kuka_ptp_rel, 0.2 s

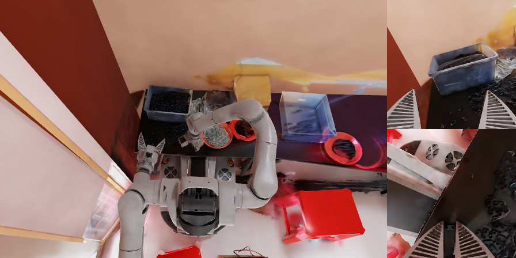R joints 17 -8 -125 -105 53 -48 33, 386 23 16, 0 0 -100, 88 47 0, 17. L joints 156 0 -7 -167 14 26 -11, 362 256 202, 93 0 -38, -11 -95 -28, 119. Camera -185 7 1383, 46 2 -89, 5 -100 0

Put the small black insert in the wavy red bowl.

R: PTP_REL {A1 0.25, A2 -0.08, A3 0.03, A4 -0.12, A5 0.03, A6 0.16, A7 0.17}
R: GRIP(14.7)
L: GRIP(118.7)
